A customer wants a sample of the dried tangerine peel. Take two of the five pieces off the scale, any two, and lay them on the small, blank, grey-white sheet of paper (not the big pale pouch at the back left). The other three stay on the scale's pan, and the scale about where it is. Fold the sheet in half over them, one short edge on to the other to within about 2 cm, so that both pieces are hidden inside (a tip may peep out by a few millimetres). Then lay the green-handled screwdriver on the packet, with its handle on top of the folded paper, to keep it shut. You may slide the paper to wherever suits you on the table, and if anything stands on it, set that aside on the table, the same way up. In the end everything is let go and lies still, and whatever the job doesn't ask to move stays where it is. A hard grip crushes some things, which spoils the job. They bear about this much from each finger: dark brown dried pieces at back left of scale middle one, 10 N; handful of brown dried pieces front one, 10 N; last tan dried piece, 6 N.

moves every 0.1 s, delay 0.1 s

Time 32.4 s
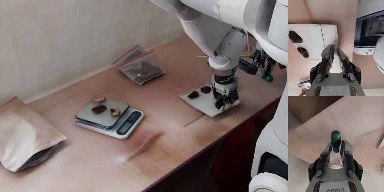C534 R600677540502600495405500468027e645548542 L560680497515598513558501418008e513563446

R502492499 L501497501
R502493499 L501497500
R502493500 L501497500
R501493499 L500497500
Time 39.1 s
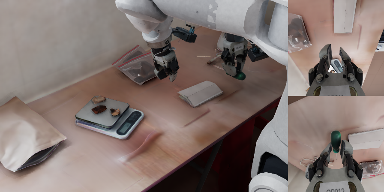C534 R572672531510598484412501452027e620551535 L517662510524595522563502422023e500562429

R464500491498494499490 L478494482501498498500
R464500490498494499490 L478493482502498498500
R465501490497494498490 L478494481502497497500
R478501495498496499490 L486496488
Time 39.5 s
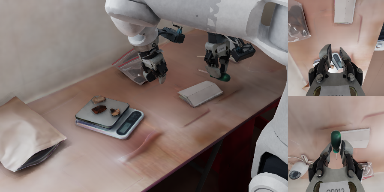C534 R559671527514597480417501445027e609556530 L509659503527593525565501424023e496560421

R481504496499498500490 L487497490
R481505496499498500490 L488496490501500499500
R479506494499497500490 L485496489502498499500
R487504496 L491498492
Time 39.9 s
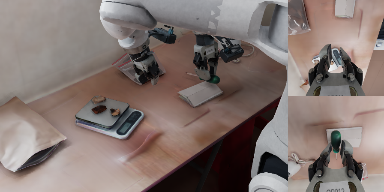C534 R551672525516596478419500442027e602561525 L503658499528592527566501425023e494560416

R491506498 L493498494
R493508498 L493497494500500499500
R493508498 L492497494
R494507498 L492498495501499499500
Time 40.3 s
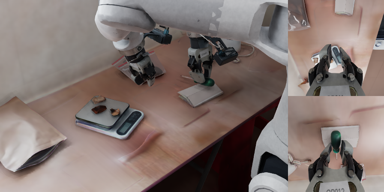C534 R547675524516596478419500441027e599565523 L501657497529592527567501426023e493559412

R495506498 L493498495
R496506498 L493499495
R495506498 L495499495
R495506499 L495499496
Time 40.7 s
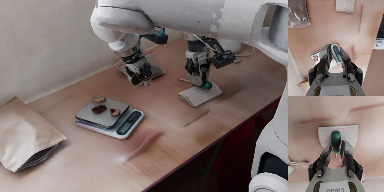C534 R545677524516596478419500441027e598568522 L499656495530591528567501426023e493559411

R497503499 L497499497e501494500
R499502499 L498499499e501494502
hold
hold
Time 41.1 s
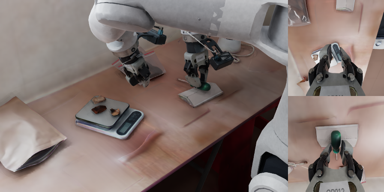C534 R545678524516596478419500441027e597569521 L498656494530591528567501426023e493558410

hold
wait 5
R500500500500500500520
R500500500500500500520
R500500500500500500514
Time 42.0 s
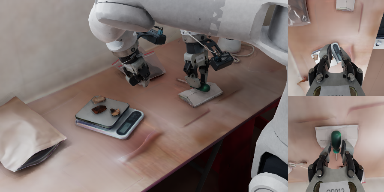C534 R545678523516596478419500441037e597570521 L498656494530591528568501426023e493558410

hold
hold
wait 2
R500490500
R500481500
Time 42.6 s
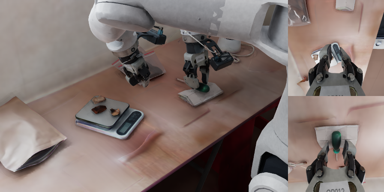C534 R545678523516596478420500441045e597569521 L498656494530591528568501426023e493558410

R500474501
R500472501
R500471500
R499471500
